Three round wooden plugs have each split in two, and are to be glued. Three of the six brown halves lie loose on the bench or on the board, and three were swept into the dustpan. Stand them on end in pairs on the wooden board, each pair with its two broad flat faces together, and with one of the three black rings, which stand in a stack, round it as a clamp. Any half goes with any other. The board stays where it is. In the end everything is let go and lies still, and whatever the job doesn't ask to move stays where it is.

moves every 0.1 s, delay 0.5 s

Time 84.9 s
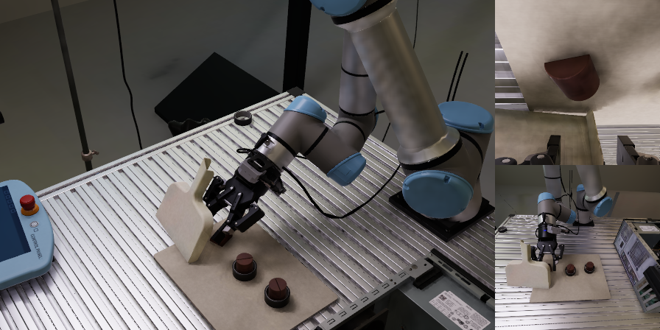C537 R478702459435553445562496422046

R497498497498502501500
R498498498
R497498498
R498499499
R499499499
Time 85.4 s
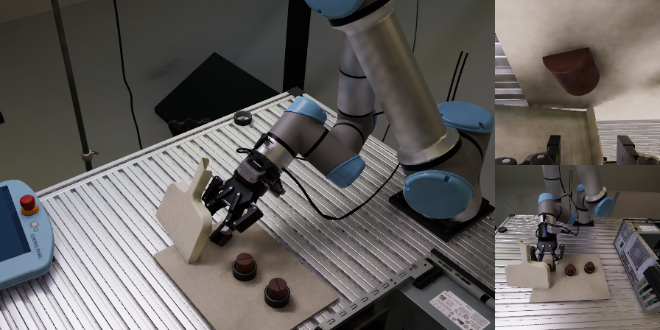C537 R477702459434551446561495421046

hold
hold
hold
R499500499
R499501499500501501500
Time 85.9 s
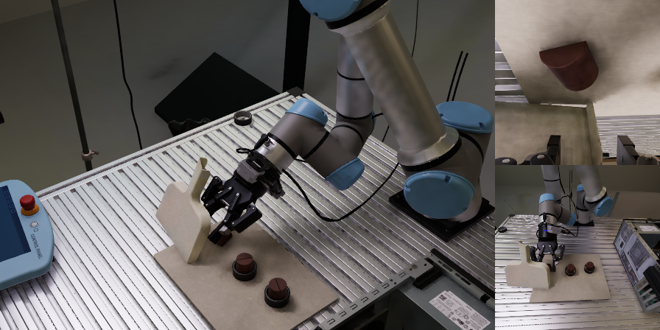C537 R477701458433551446560494420046

R498501498499502501500
R497502497499503501500
R496504495499505501484
R496505494499506501484
R496507494499507501484
R496509493499507500490
R496510494500507500491
